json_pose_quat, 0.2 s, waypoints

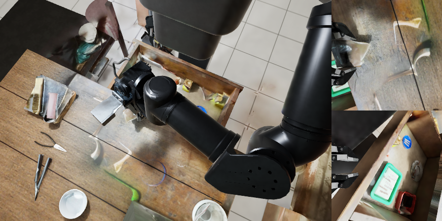R -151 -177 -70, 56 37 -74, 55 -84 0, 26. L 211 -84 49, 16 -7 -98, -33 -94 2, 55. Camera 340 100 691, -27 -13 -96, -43 90 0
{"right": {"position": [-0.151, -0.177, -0.070], "rotation": [0.105, -0.894, -0.267, -0.344], "gripper": 0.026}, "left": {"position": [0.211, -0.084, 0.049], "rotation": [0.023, 0.982, -0.166, 0.086], "gripper": 0.055}}

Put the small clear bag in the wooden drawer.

{"right": {"position": [-0.151, -0.178, -0.071], "rotation": [0.105, -0.894, -0.268, -0.343], "gripper": 0.027}, "left": {"position": [0.198, -0.036, 0.050], "rotation": [0.029, 0.952, -0.290, 0.091], "gripper": 0.030}}
